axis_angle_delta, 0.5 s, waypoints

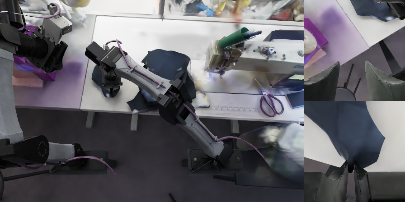R 302 165 57, 15 24 -96, 11 -97 -23, 9. L 298 299 285, 43 -20 -88, -63 -77 -13, 41. Camera -26 -10 818, 33 -1 -94, -1 -100 0

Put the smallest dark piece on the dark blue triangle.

right position: -0.1 0.0 2.6; rotation: 0.80 -0.59 0.00 2.1; gripper: 0.0
left position: 0.0 -0.1 0.0; rotation: 0.71 0.31 -0.63 0.2; gripper: 4.2
